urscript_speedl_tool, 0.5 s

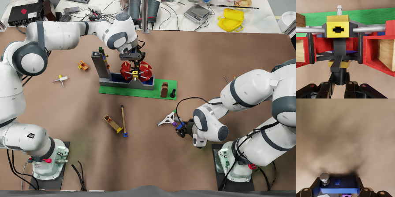R 226 1079 342, -36 86 36, -71 0 -70, 65. L -51 939 724, 17 99 -2, -98 17 9, 23. Camera 1092, 2 90 45, 100 -2 0

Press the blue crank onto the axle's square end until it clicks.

speedl(in_tool([-0.001, -0.001, 0.000, 0.00, 0.00, 0.00]), a=5) # right
rq_move(184) # right
speedl(in_tool([-0.001, 0.000, 0.000, 0.00, 0.00, 0.00]), a=5) # left
rq_move(254) # left
